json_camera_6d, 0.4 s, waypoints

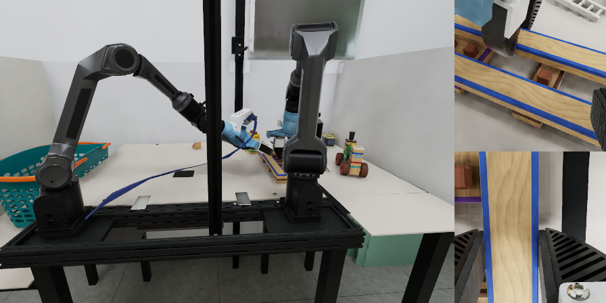R 227 17 866, -2 87 49, 100 -1 7, 31. L 117 -12 782, 78 31 55, 48 27 -83, 95. Camera 318, 0 -95 -31
{"right": {"position": [0.227, 0.017, 0.866], "rotation": [-0.072, -0.493, 0.867, 0.997, -0.015, 0.075], "gripper": 0.031}, "left": {"position": [0.117, -0.012, 0.782], "rotation": [0.409, -0.911, -0.056, 0.482, 0.268, -0.834], "gripper": 0.095}}

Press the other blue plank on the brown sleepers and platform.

{"right": {"position": [0.226, 0.039, 0.864], "rotation": [-0.077, -0.439, 0.895, 0.996, 0.005, 0.088], "gripper": 0.000}, "left": {"position": [0.117, -0.012, 0.782], "rotation": [0.409, -0.911, -0.056, 0.484, 0.268, -0.833], "gripper": 0.096}}
